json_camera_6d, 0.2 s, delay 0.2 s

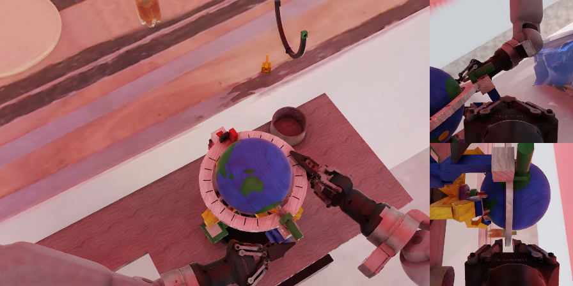R 149 28 860, -74 -59 31, 0 -46 -89, 18. L 141 188 836, 92 -30 25, 30 95 6, 0. Camera 882, 0 -46 -89
{"right": {"position": [0.149, 0.028, 0.860], "rotation": [-0.667, 0.661, -0.343, 0.001, -0.460, -0.888], "gripper": 0.018}, "left": {"position": [0.141, 0.188, 0.836], "rotation": [0.261, -0.020, -0.965, 0.297, 0.953, 0.061], "gripper": 0.000}}

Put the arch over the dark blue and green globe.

{"right": {"position": [0.157, 0.035, 0.855], "rotation": [-0.666, 0.662, -0.343, 0.002, -0.458, -0.889], "gripper": 0.022}, "left": {"position": [0.136, 0.191, 0.833], "rotation": [0.261, -0.020, -0.965, 0.298, 0.953, 0.061], "gripper": 0.000}}
